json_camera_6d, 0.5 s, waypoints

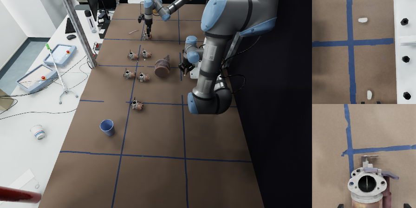R -69 -721 1668, 1 56 83, 13 -82 55, 88. L 247 -264 1359, 1 56 83, 99 8 -7, 20. Camera 1017, -1 -56 -83
{"right": {"position": [-0.069, -0.721, 1.668], "rotation": [-0.992, -0.098, 0.082, 0.127, -0.822, 0.555], "gripper": 0.088}, "left": {"position": [0.247, -0.264, 1.359], "rotation": [0.102, -0.823, 0.559, 0.995, 0.077, -0.069], "gripper": 0.020}}

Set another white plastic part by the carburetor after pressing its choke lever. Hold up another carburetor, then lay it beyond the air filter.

{"right": {"position": [-0.069, -0.705, 1.692], "rotation": [-0.992, -0.097, 0.083, 0.126, -0.822, 0.556], "gripper": 0.089}, "left": {"position": [0.247, -0.250, 1.381], "rotation": [0.104, -0.822, 0.559, 0.994, 0.078, -0.070], "gripper": 0.021}}
